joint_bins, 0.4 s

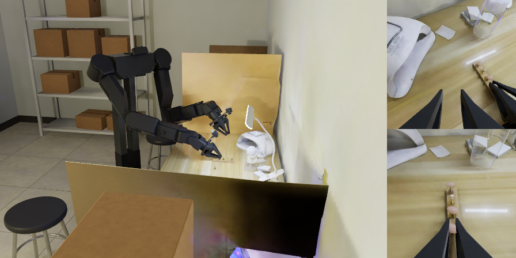R joints -46 -7 50 -38 -30 3 21, 620 122 28, 65 53 -54, 63 -78 -1, 7. L joints 30 11 10 84 -16 3 -70, 577 218 122, 65 15 -75, 23 -97 0, 23. Camera 1806 -1099 797, -71 62 -34, 66 75 0

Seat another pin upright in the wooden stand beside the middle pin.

128 127 128 128 128 127 127 82 128 128 128 128 128 128 128 62
